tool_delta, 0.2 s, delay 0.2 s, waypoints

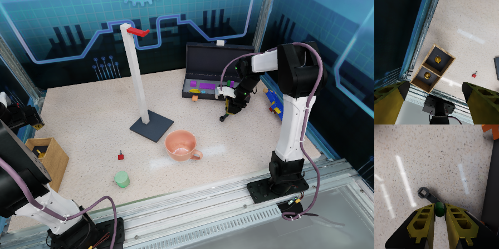R 180 654 660, -37 93 -2, -1 2 100, 16. L -476 466 373, -16 97 20, 80 0 60, 93. Camera 694, 0 75 66, 100 0 0

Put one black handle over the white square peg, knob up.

R497508514498500499484 L501501500500500500500
